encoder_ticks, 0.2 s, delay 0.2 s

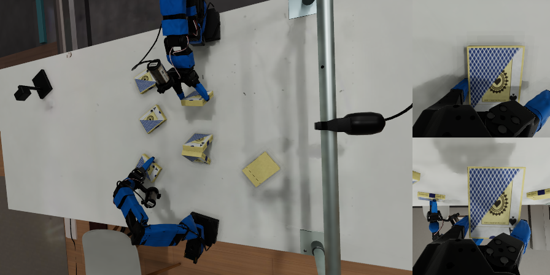R joints 8 -56 74 15 94, 9 -95 100, 7 84 -54, -100 7 -1, 64. L joints -65 37 -14 58 -89, 227 154 11, 15 -9 -99, -56 -83 -1, 84. Camera -251 -32 645, 36 7 -93, -93 -1 -36
2136,1408,2895,2214,3112,64,1303,2467,1884,2706,1035,84

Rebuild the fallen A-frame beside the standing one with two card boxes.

2136,1408,2895,2214,3112,23,1291,2202,2350,2340,1022,85
